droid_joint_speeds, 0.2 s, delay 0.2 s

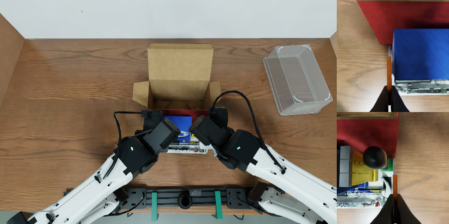R joints 52 73 57 -56 23 49, 218 -85 160, 50 -2 -87, -3 -100 1, 4. L joints -48 64 50 -53 -22 -40, 213 114 159, 52 0 -85, -3 -100 -1, 4. Camera 32 53 820, 37 2 -93, 0 -100 -2

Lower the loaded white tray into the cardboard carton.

[0.01, 0.13, 0.84, -0.70, 0.01, 0.01, 1.00, 0.01, 0.13, 0.81, -0.67, 0.01, 0.01, 1.00]
